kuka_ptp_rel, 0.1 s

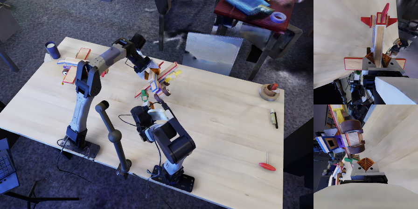R joints 54 87 26 30 39 76, 310 -23 83, 90 15 -41, -23 -63 -74, 0. L joints -16 127 120 -62 32 -58, 459 5 149, 13 -60 -79, 54 -63 56, 31. Camera -246 -248 1037, 51 17 -85, 32 -95 0

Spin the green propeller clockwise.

R: PTP_REL {A1 1.94, A2 1.40, A3 1.42, A4 -1.42, A5 1.63, A6 1.59}
L: GRIP(0.0)
